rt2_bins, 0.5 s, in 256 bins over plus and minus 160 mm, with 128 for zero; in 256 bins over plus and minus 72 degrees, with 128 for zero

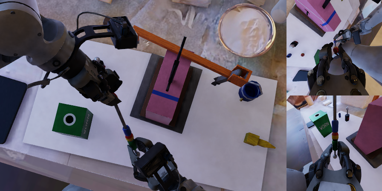R 249 61 72, 38 87 -31, 87 -45 -19, 16. L 318 127 223, -11 -60 -79, -61 -59 53, 17. Camera 222 25 864, 18 7 -98, 36 -93 0

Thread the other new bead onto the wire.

0 128 128 128 128 128 128 255 112 113 92 128 128 128 255
